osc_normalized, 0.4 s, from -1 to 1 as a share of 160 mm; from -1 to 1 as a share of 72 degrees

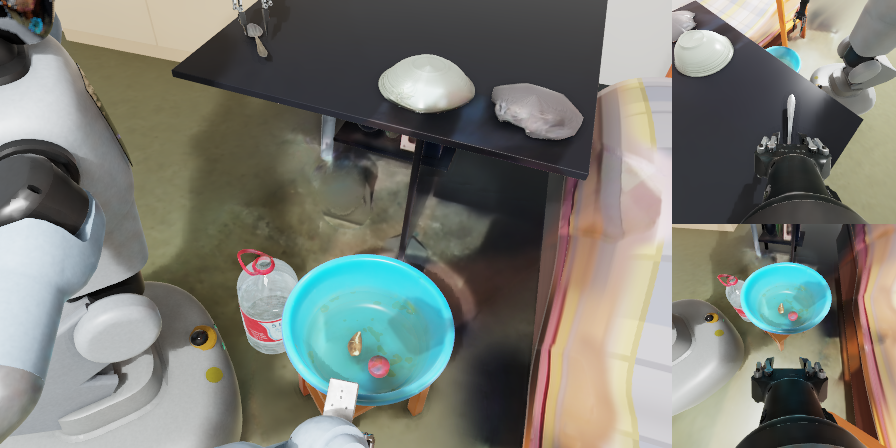R 274 -431 465, 28 34 -90, 76 -65 -1, 60. L 494 404 768, -8 -40 -91, -98 18 0, 45. Camera 95 -718 1339, 33 60 -72, 88 -48 1

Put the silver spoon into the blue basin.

[0.000, 0.000, 0.000, 0.000, 0.000, 0.000, -0.16, -0.006, -0.023, -0.049, 0.000, 0.001, 0.001, 1.00]
